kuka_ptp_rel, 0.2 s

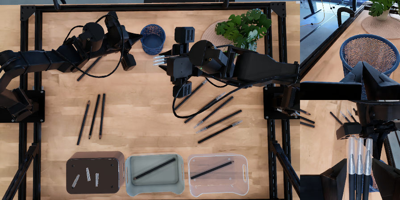R joints -14 88 64 -13 3 -25, 125 -24 204, 25 75 -61, 93 -2 36, 29. L joints 34 104 41 39 11 5, 227 47 106, 33 -86 -39, -93 -36 -1, 0. Camera -19 12 859, 4 1 -100, -2 -100 -1

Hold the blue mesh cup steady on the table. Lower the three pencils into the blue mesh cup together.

R: PTP_REL {A1 -0.84, A2 -0.91, A3 -1.80, A4 9.04, A5 10.00, A6 16.22}
R: GRIP(0.0)
L: PTP_REL {A1 -0.02, A2 -0.01, A3 0.05, A4 -0.06, A5 -0.02, A6 -0.01}
